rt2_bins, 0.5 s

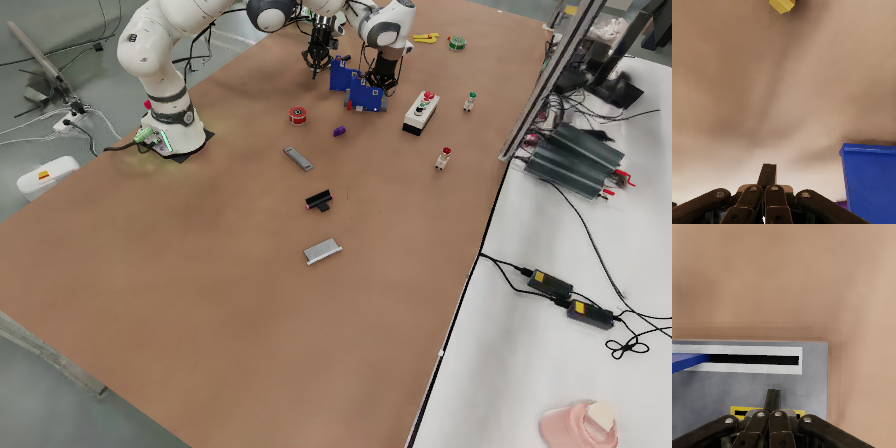R 457 39 33, -11 5 -99, 92 38 -9, 0. L 204 -7 46, 21 -68 -71, 94 35 -5, 0. Camera 859 -1163 863, -24 55 -80, 88 47 6

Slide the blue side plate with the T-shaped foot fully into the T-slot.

0 128 128 128 128 128 128 255 129 129 128 129 128 128 255
